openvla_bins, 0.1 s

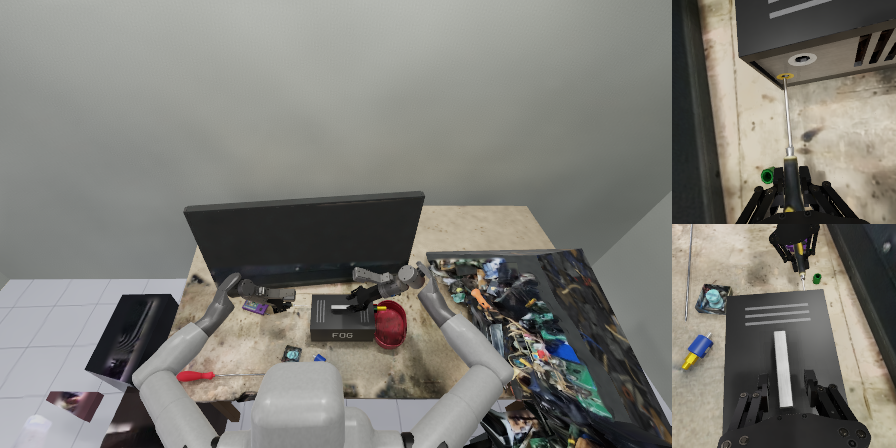R 50 287 1085, -77 44 46, 0 -72 69, 34. L -193 325 1199, 52 41 75, -3 88 -47, 15. Camera 1149, 1 -70 -72

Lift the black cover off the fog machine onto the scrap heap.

127 129 129 128 128 128 120 129 128 128 128 128 128 0
